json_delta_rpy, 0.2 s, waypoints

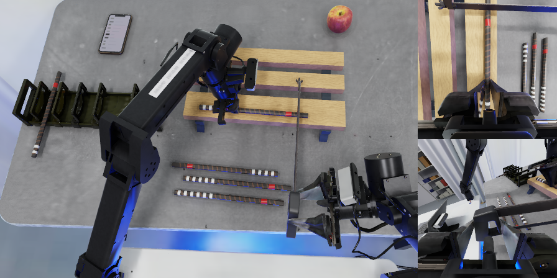R 158 -102 132, -3 94 -34, 93 -10 -35, 56. L 418 27 84, -5 -29 -96, -100 8 2, 12. Camera -16 0 863, 41 10 -91, 5 -99 -9

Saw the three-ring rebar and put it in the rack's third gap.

{"right": {"position": {"x": 4.3, "y": 20.4, "z": 4.7}, "rotation": {"roll": 3.0, "pitch": -1.1, "yaw": -1.0}, "grip": 0.17}, "left": {"position": {"x": 2.0, "y": -2.0, "z": -2.2}, "rotation": {"roll": 0.1, "pitch": -0.1, "yaw": 0.2}, "grip": 0.00}}
